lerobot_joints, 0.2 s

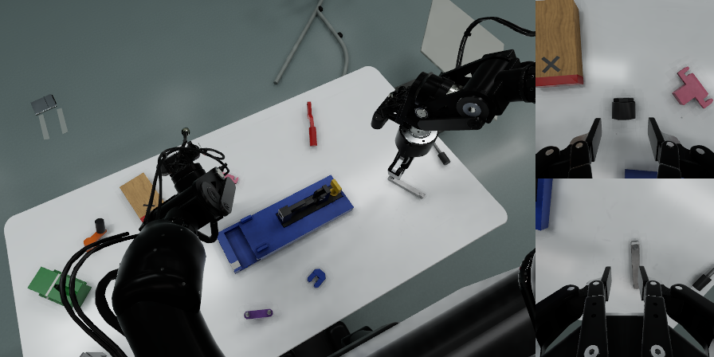R joints 104 -29 -51 78 -48 49 0, 349 -297 93, -7 -7 -99, 40 -92 4, 35. L joints -94 3 49 -51 1 -23 27, 503 169 61, 33 4 -94, 11 -99 0, 54. Camera 136 167 847, 40 -20 -89, -45 -89 0
{"right_j1.pos": 103.9, "right_j2.pos": -29.4, "right_j3.pos": -50.8, "right_j4.pos": 77.7, "right_j5.pos": -48.4, "right_j6.pos": 49.3, "right_j7.pos": 0.0, "right_grip.pos": 40, "left_j1.pos": -93.6, "left_j2.pos": 2.7, "left_j3.pos": 49.1, "left_j4.pos": -51.2, "left_j5.pos": 0.5, "left_j6.pos": -23.1, "left_j7.pos": 27.0, "left_grip.pos": 61}

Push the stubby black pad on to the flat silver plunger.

{"right_j1.pos": 101.2, "right_j2.pos": -27.8, "right_j3.pos": -53.2, "right_j4.pos": 73.2, "right_j5.pos": -54.3, "right_j6.pos": 49.0, "right_j7.pos": 8.7, "right_grip.pos": 41, "left_j1.pos": -93.6, "left_j2.pos": 2.7, "left_j3.pos": 49.1, "left_j4.pos": -51.2, "left_j5.pos": 0.5, "left_j6.pos": -23.1, "left_j7.pos": 27.0, "left_grip.pos": 62}
